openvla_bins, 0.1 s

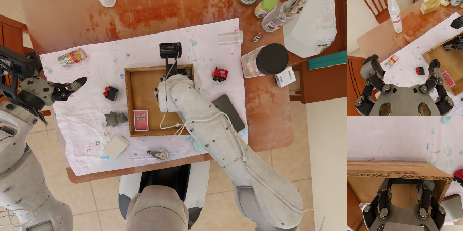R 9 -150 663, -2 -43 90, 100 -7 -1, 68. L -302 -134 479, 33 -81 48, 90 42 9, 120. Camera 706, 0 13 -99

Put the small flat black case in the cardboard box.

128 128 128 128 128 128 57 128 128 128 128 128 128 255
